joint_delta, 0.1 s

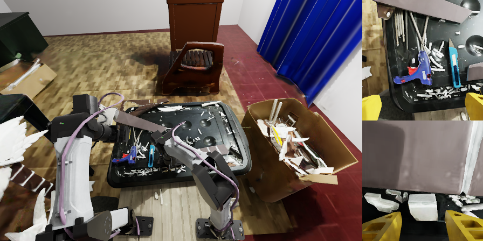R joints 43 105 78 -65 0 27, 239 25 19, -2 -2 -100, 26 -96 1, 43. L joints 14 77 98 -83 7 11, 276 243 253, 49 0 -87, 2 -100 1, 79. Camera -58 -45 754, 64 3 -77, 3 -100 -2

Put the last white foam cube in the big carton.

R502510477536497506501 L500500500500500500501
